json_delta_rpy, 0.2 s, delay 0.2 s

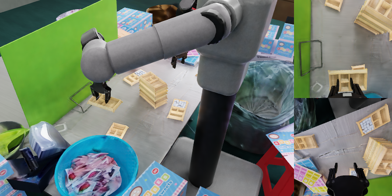R 252 -205 148, 10 -4 -99, 33 95 0, 54. L 432 184 127, 0 0 -100, -100 -8 0, 35. Camera -169 837 849, 39 -67 -64, -87 -50 -1

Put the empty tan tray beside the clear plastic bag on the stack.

{"right": {"position": {"x": -11.4, "y": -23.6, "z": -6.2}, "rotation": {"roll": 0.4, "pitch": 0.6, "yaw": 1.5}}, "left": {"position": {"x": -10.7, "y": -23.7, "z": 6.8}, "rotation": {"roll": 0.2, "pitch": 0.2, "yaw": -2.9}, "grip": 0.33}}
